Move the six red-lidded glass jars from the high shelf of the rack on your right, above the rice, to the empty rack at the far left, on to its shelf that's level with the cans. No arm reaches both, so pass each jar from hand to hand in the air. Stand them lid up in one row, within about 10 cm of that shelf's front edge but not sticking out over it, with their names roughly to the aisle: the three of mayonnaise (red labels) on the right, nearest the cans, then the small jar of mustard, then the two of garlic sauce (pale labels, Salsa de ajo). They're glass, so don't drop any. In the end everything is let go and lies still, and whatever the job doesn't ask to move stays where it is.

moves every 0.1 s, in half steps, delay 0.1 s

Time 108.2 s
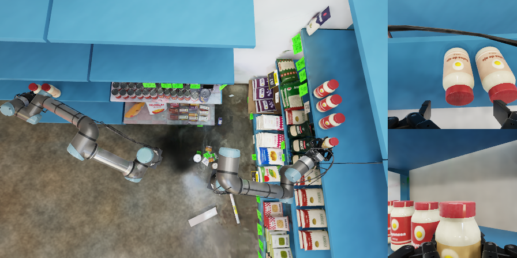C578 R707785290579500562562500421051 L233871392502575566400500503087

R488486491
R489488493
R490488495
R490488495
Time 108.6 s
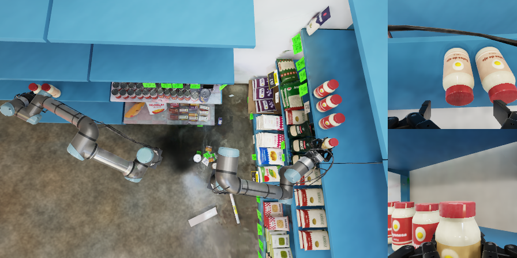C578 R706784289579500562562500421051 L233871392502575566400500503087

R492490494
R492490494
R492490496
R492490496
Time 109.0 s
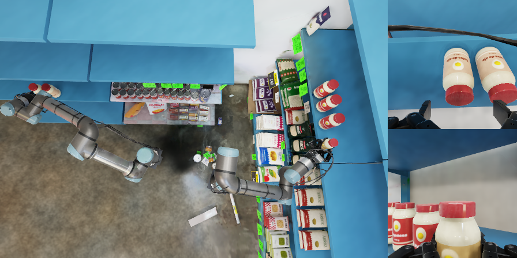C578 R705784288579500562562500421051 L233871392502575566400500503087

R492490496
R492490496
R492490496
R492490496
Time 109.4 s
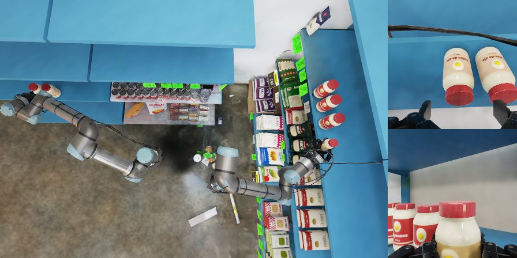C578 R704783288579500562562500421051 L233871392502575566400500503087

R492490496
R492490496
R492490496
R493492498
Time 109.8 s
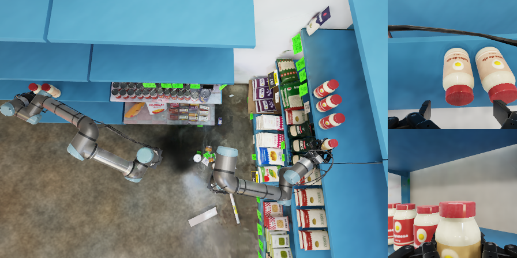C578 R704783287579500562562500421051 L233871392502575566400500503087

R496494499
R496494499
R498494501
R498494501
R498494501
R498496501
R498496501
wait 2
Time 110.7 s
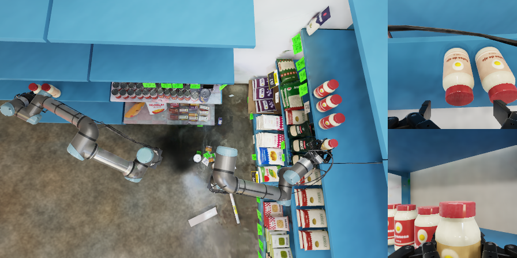C578 R703782287579500562562500421051 L233871392502575566400500503087

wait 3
L506496498
L520482495497496499500
L542464487493492498500
L572438476490488497500
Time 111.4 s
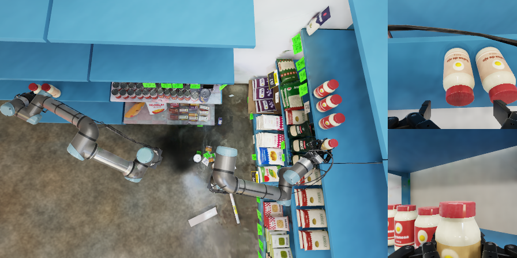C578 R703782287579499561561499421051 L234870392501575566400500502087

L604418463488482496500
L635406450485478495500
L662402432483472495500
L686404415482468496500
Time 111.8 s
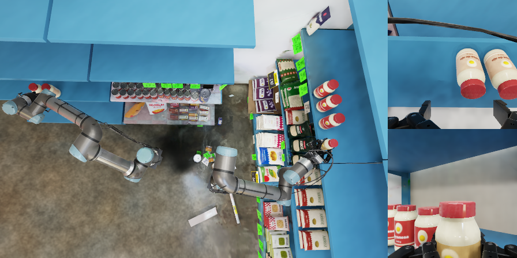C578 R703782287579499561561499421051 L247860388498579562400502494087

L704416398482466496500
L713430384482464498500
L714450373482464498500
L707470367485466499500
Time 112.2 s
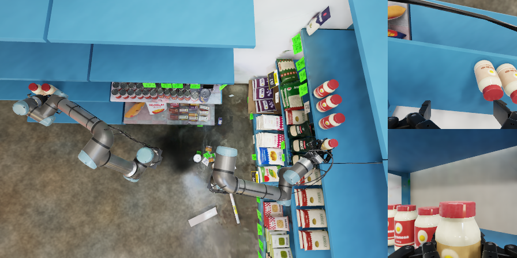C578 R703782287579499561561499421051 L267851378492583555402502482087

L692488370487468500500
L669502378490472501500
L640510397492476501500
L602514421494482502500
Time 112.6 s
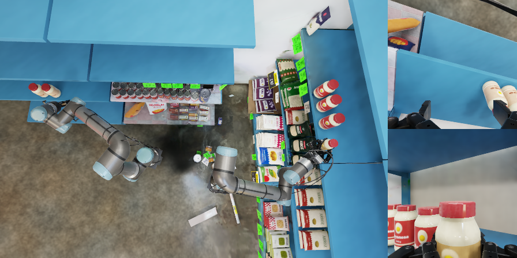C578 R703782287579500561561500421051 L293848361484586548405501467087

L567512449496488501500
L538508470498494501500
L520504484
L510502492
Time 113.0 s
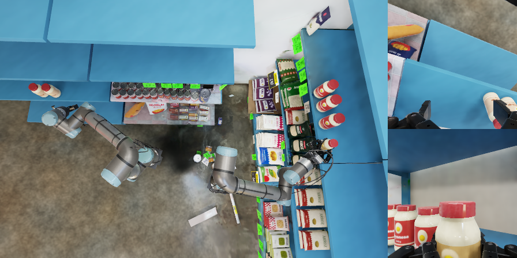C578 R703782287579500561561500421051 L300849355482587546407500463087

L505500496
L503500497
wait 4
L503500501
L514500510499498498500
L531500521496496495500
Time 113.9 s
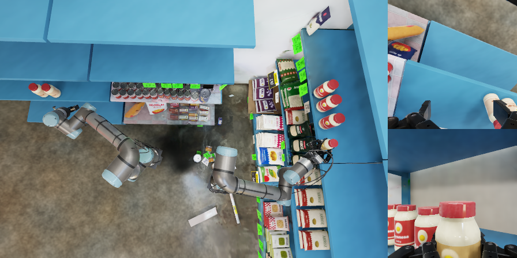C578 R703782287579500561561500421051 L301849354481587546407500463087

L553498534495494491500
L576498547492494488500
L601498557489492487500
L625496564486490484500
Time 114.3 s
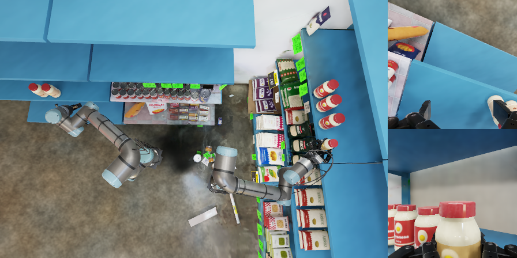C578 R703782287579500561561500421051 L308849359484588544408502461087

L645496567484488485500
L663494565481486483500
L681492561478484487500
L693492552477482489500
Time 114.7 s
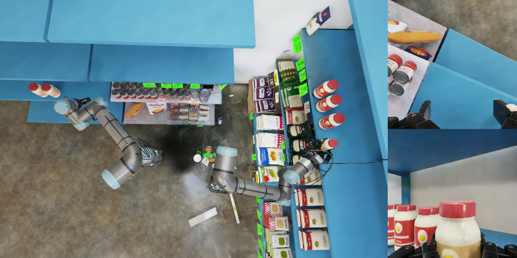C578 R703782287579500561561500421051 L323849366487592538410505456087

L701490539476480492500
L705488527475478496500
L703488510477478502500
L699486497479478505500
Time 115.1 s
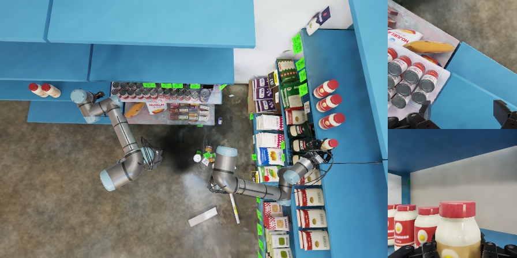C578 R703782287579500561561500421051 L350847372488596526415504448087

L691484483482478510500
L679482472486478515500
L665480463490480520500
L650478455495480523500
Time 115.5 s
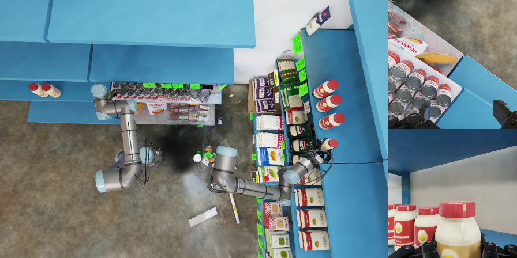C578 R703782287579500561561500421051 L373845370482597517420496440087

L633476451501482527500
L616474450508484527500
L600474452512486528500
L584472455518488527500
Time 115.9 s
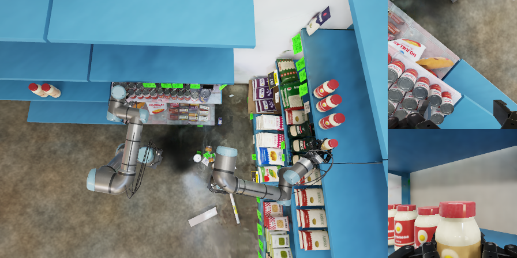C578 R703782287579500561561500421051 L389842364470594516426488434087

L571472462524490525500
L561472470528492524500
L551472477531496521500
L543474485534498518500
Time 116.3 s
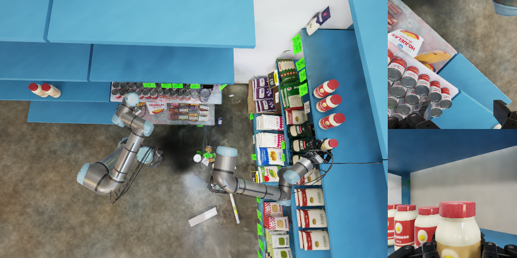C578 R703782287579500561561500421051 L398839359460588523430486430087

L537476491534500513500
L533476497533500509500
L528478501531502508500
L525480504527502505500
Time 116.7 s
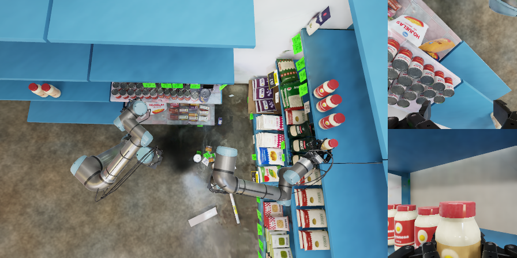C578 R703782287579500561561500421051 L402836358455583534431491428087

L521484505525504504500
L517488505520502502500
L512492504515502501500
L508494504509502501500
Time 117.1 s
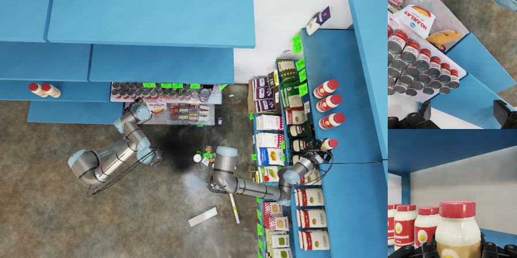C578 R703782287579500561561500421051 L405834359454578543430498429087

L505496502
hold
hold
hold
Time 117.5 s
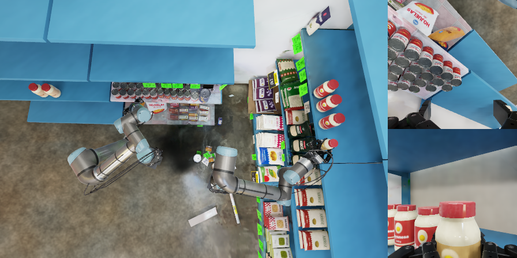C578 R703782287579500561561500421051 L405834359454577545430500429087

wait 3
R494502508500498500490
R482512534500492500490
R458526574500482500490
R427546624500472500490
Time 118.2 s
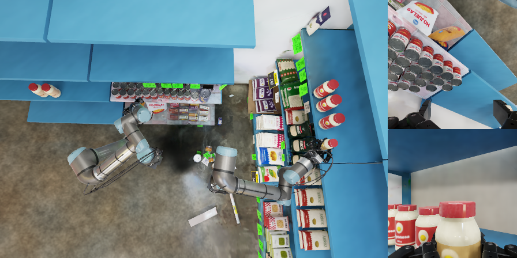C578 R702782288578500562562499422051 L405834359454576545429500429087

R391564672499460503490
R349584713499450503490
R371570675499458503490
R333580693500452500490
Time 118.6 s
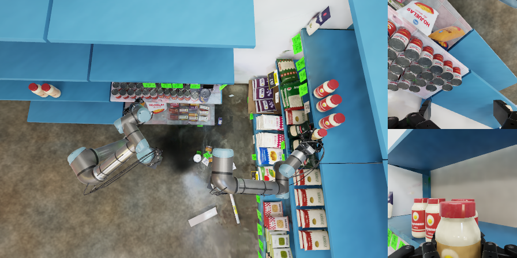C578 R691789307568500573573500432051 L405834359454576545429500429087

R289592707500444500490
R321574666500454500490
R271588679500446500490
R323566629500460500490
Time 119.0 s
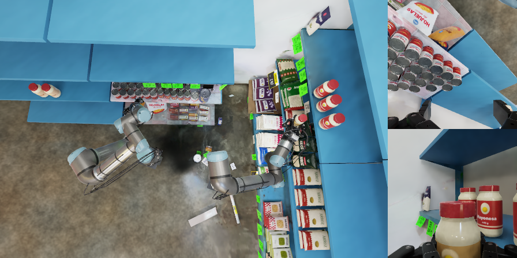C578 R667799332550500587587499450051 L405834359454576545430500429087

R266580641500450500490
R318562603500462500490
R254578613500450500490
R306562582500460500490
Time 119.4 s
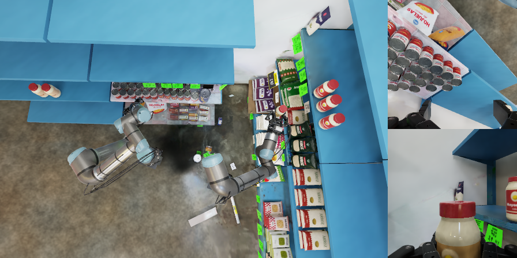C578 R645807346535500594594499465051 L405834359454576545430500429087

R240578586500448500490
R296560560500460500490
R231574555500448500490
R292556536499460503490
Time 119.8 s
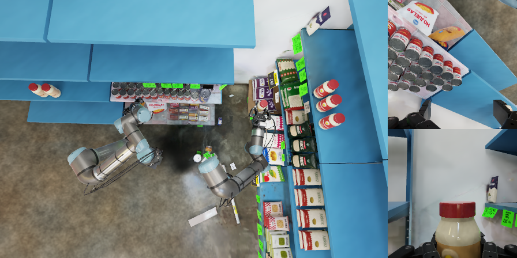C578 R615816357514500599599499486051 L405834359454576545430500429087

R233570525499450503490
R295554514498462501490
R242566496500452500490
R208574472500446500490
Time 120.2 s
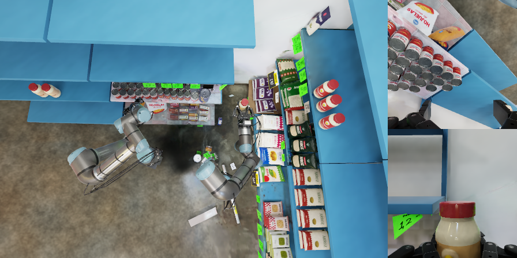C578 R586823361496500600600500504051 L405834359454576545430500429087

R260560471500454500490
R241564448500450500490
R245562427500450500490
R299550438500460500490
